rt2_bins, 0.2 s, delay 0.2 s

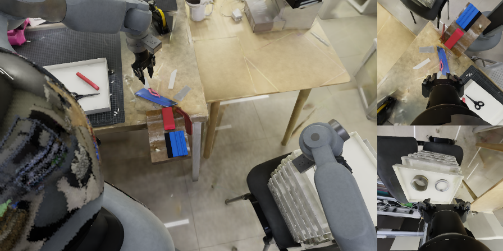R 586 -366 100, 48 -31 -82, 54 84 0, 101. L 561 345 77, 2 -1 -100, -99 15 -3, 38. Camera 9 -168 950, 45 26 -86, 51 -86 0

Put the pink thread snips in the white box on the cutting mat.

0 128 128 128 128 128 128 0 128 121 111 130 133 128 160
